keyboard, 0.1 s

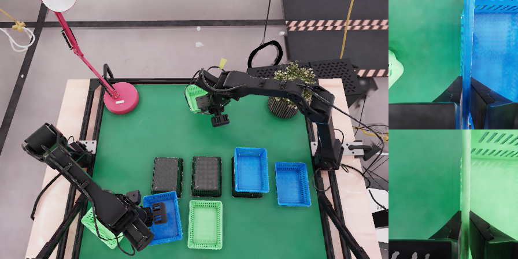R 29 958 504, -28 94 17, -23 -24 94, 3. L -185 957 90, 23 97 4, 96 -23 16, 3. Camera 1049, -3 92 40, 100 3 0

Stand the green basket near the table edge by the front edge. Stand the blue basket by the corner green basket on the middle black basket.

R> d10 r11 s22 q4 x3 L> r8 w25 e2 x3
